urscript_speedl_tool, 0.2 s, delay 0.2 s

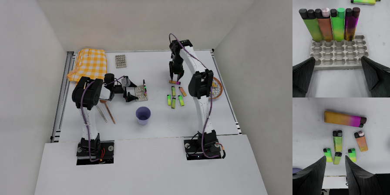R 201 837 579, -2 100 -7, 100 2 -2, 34. L -55 890 513, 98 17 14, 14 0 -99, 90. Camera 917, 1 88 47, 100 -2 0

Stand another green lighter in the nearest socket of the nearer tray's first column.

speedl(in_tool([0.000, 0.000, 0.003, -0.01, 0.01, 0.01]), a=5) # right
rq_move(158) # right
speedl(in_tool([-0.002, 0.000, 0.001, 0.00, -0.03, -0.02]), a=5) # left
rq_move(17) # left
